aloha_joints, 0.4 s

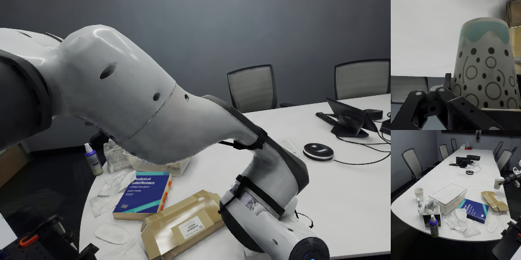R joints -51 58 0 -87 69 117 -143, 560 -384 137, 65 52 -55, -63 78 -1, 79. Camera 123 -544 644, 72 52 -46, 54 -84 -11
[-0.887, 1.004, 0.006, -1.522, 1.212, 2.045, -2.488, 0.89]

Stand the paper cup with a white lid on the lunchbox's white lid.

[-0.759, 0.709, 0.076, -1.820, 1.223, 2.127, -2.437, 0.90]
